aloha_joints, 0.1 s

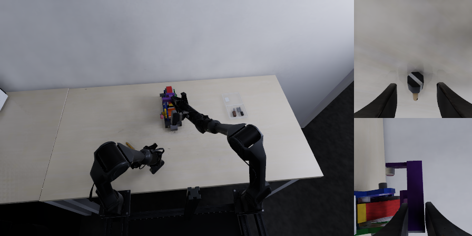R joints 35 117 -65 -6 -36 -72, 456 32 193, 78 61 -17, 26 -7 96, 16. L joints -53 104 -34 51 47 39, 228 211 33, 40 44 -80, -72 69 2, 43. Camera -173 20 1005, 54 0 -84, -2 -100 -1
[-0.930, 1.808, -0.602, 0.887, 0.820, 0.683, 0.43, 0.604, 2.041, -1.130, -0.109, -0.637, -1.261, 0.16]

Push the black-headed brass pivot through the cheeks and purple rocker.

[-0.907, 1.830, -0.594, 0.925, 0.792, 0.654, 0.43, 0.604, 2.041, -1.130, -0.109, -0.637, -1.261, 0.00]
